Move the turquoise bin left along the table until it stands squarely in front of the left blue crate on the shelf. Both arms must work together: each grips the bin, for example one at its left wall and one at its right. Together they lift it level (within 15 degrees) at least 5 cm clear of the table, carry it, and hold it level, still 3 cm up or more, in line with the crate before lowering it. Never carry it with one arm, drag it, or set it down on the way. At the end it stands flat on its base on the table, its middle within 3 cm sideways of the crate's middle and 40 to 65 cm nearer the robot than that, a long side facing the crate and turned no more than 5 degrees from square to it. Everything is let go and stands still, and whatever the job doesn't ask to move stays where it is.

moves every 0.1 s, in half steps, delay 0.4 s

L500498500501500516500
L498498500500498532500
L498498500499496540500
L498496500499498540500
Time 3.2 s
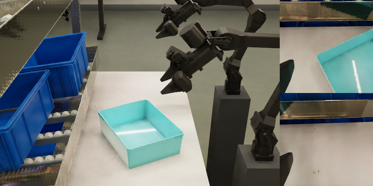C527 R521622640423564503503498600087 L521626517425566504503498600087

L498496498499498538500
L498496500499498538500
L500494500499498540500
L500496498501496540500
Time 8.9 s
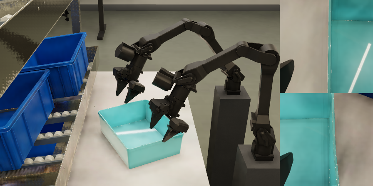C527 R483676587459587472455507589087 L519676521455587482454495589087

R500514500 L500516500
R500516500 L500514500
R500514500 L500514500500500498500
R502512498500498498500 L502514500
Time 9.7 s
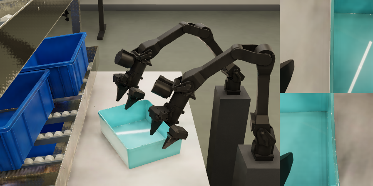C527 R484683587460587473455507589087 L519683521456588482454495589087

R500510500 L502512500
R502510498 L500512500
R500510500 L500512498
R500512500 L500510500
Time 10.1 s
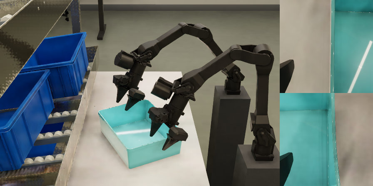C527 R484685587460588473455507589087 L519684521457588482454495589087

R500512500 L500510500
R502510500 L500510500
R500508500 L502510500
R500506500 L502506500
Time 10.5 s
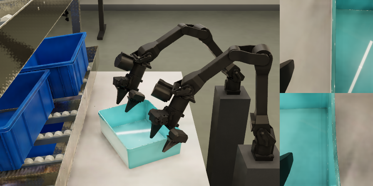C527 R484686587460588473455507589087 L519686521457588482454495589087

hold
hold
hold
hold
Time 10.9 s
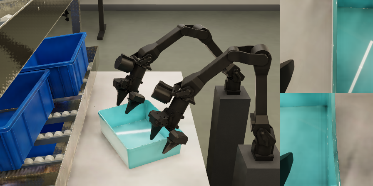C527 R484688587460588473455507589087 L519688521457588482454495589087

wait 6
R502500500500500500460 L500500500500500500460
R502500500500500500460 L498500500502500500460
R500500500500500500460 L498498500502500500460
R500498500500500500460 L500500500500500500460
R500500500500500500472 L500498502500500500472
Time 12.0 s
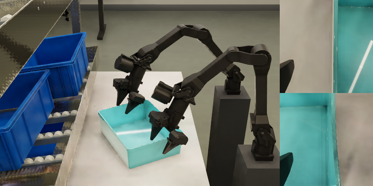C527 R484688587461588473454507589087 L519688521457588482454495589087

R500500500500500500486 L500500500500500500483
hold
hold
hold
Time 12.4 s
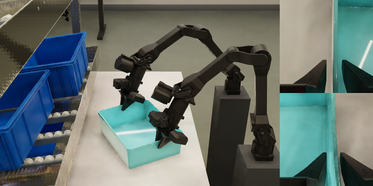C527 R484688587461588473455507589010 L519688521457589483454495589010

R500482498 L500482500
R500464500 L500464500
R500438500 L500440500
R498422500 L498424500
R498424500 L498424500
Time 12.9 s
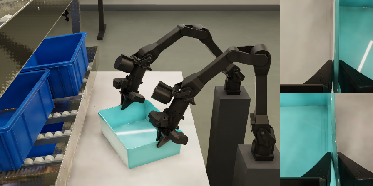C527 R484688587461588473455507589005 L519688521457589483454495588004

R498432500 L500432500
R500462498 L500462500
R500484498 L500486500
hold
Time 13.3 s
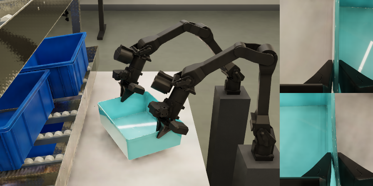C527 R483677587461588473455507589005 L519676521457589483454495588004

hold
hold
R507500490500504500496 L497502490500504500496
R511502485500508500496 L496500478500508500496
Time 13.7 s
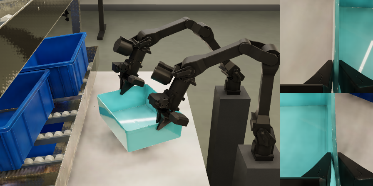C527 R483670587461588473455507589005 L519669521457589483454495588004

R516500479500510500496 L494502469500508500495
R516500479500510500496 L494500471500510500495
R516500479500510502496 L494500473500510500495
R515502481498508500496 L496500474500510500495
R516500479498508500496 L494500471500508500495
R513498481500508500496 L496502478502508500495
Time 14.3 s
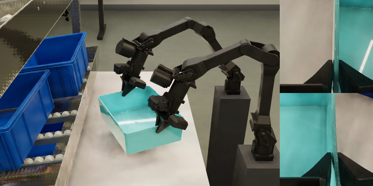C527 R486670584460588476459506591005 L518670516457589484458495590005

R513500481500508500496 L496502478502508500495
R516500479500508500496 L496502476500510500495
R518500477500510500496 L494500473500510500495
R518500477500510502495 L492500473500510502495
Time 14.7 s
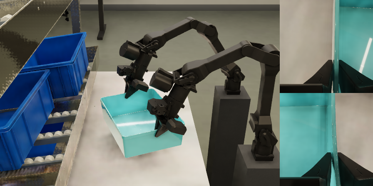C527 R489671580458588478464506593005 L517670510456589488463495593005

R518500477498510502496 L492500473502510502495
R518502477498510500496 L494502473500510500495
R518500475500510500495 L494500471500510500495
R513498483500508500496 L495500480500508500495
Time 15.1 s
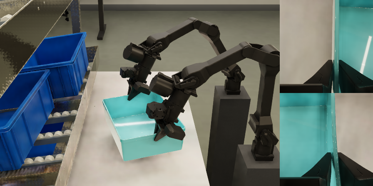C527 R492671576457588482470505595005 L516671505455589491469494595005

R513500481500508500495 L493500481502508500495
R516500479498508500495 L493502479502510500495
R518500473498508500495 L494502475500510500495
R518502475500510500495 L494500477500510500495
